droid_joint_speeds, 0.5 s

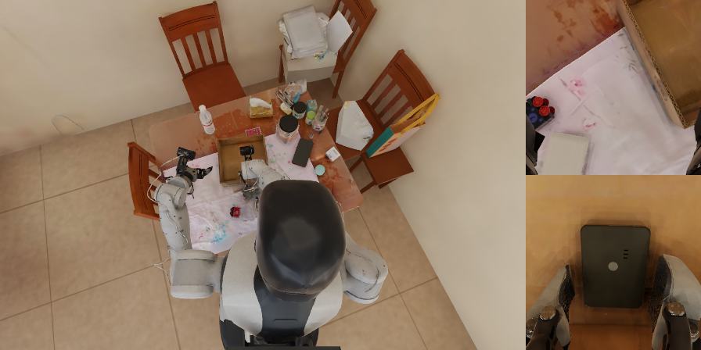R joints -34 -105 29 -44 -52 42 63, 488 101 25, 34 6 -94, 18 -98 0, 62. L joints 88 -74 -111 -117 58 -24 -65, 455 344 192, 77 -21 -60, -26 -96 0, 120. Camera 35 58 1255, 33 -1 -94, 1 -100 1

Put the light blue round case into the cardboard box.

[0.20, 0.27, -0.10, -0.60, -0.09, 0.22, 0.59, 0.48, 0.00, 0.00, 0.00, 0.00, 0.00, 0.00, 0.00, 0.00]
